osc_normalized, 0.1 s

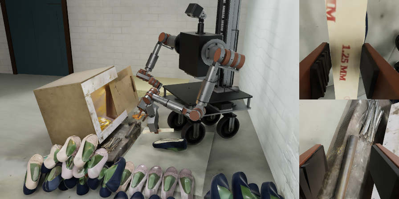R 387 -42 202, 62 26 -74, 78 -20 59, 40. L 341 156 190, -33 -24 -91, -44 -82 38, 29. Camera 945 1679 1012, -32 -88 -34, -94 34 0

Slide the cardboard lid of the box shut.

[-0.015, -0.167, -0.009, 0.006, 0.002, -0.105, -0.12, -0.090, -0.020, -0.056, 0.069, -0.026, -0.077, 0.37]
